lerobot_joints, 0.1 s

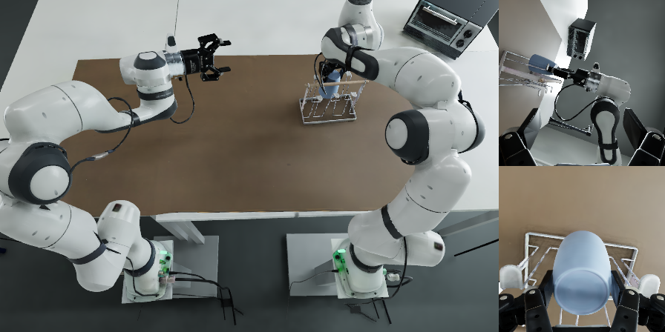R joints -18 23 26 -93 -11 113 1, 660 -336 143, 0 0 -100, 22 -98 0, 63. L joints 74 18 -104 -120 -88 145 14, 591 61 342, 35 -92 -19, 31 -8 95, 87. Camera -149 -3 1074, 41 1 -91, -1 -100 -1
{"right_j1.pos": -17.5, "right_j2.pos": 22.7, "right_j3.pos": 26.4, "right_j4.pos": -92.5, "right_j5.pos": -11.4, "right_j6.pos": 113.1, "right_j7.pos": 0.6, "right_grip.pos": 72, "left_j1.pos": 74.1, "left_j2.pos": 17.9, "left_j3.pos": -103.9, "left_j4.pos": -120.4, "left_j5.pos": -88.5, "left_j6.pos": 144.7, "left_j7.pos": 13.5, "left_grip.pos": 100}

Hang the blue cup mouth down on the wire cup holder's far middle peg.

{"right_j1.pos": -17.6, "right_j2.pos": 22.7, "right_j3.pos": 26.4, "right_j4.pos": -92.5, "right_j5.pos": -11.4, "right_j6.pos": 113.1, "right_j7.pos": 0.6, "right_grip.pos": 87, "left_j1.pos": 74.1, "left_j2.pos": 17.9, "left_j3.pos": -103.9, "left_j4.pos": -120.4, "left_j5.pos": -88.5, "left_j6.pos": 144.7, "left_j7.pos": 13.5, "left_grip.pos": 100}
